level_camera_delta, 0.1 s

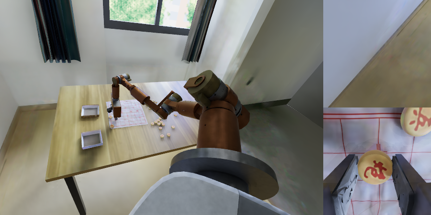R -185 745 780, -1 100 0, -34 -1 94, 22. L -659 851 -235, -58 76 29, 46 1 89, 84. Base. Head -62 45. Camera 778, 11 61 78, 98 -17 0

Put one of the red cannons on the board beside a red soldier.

R499502501500500500490 L500500500500500500499 B500500500
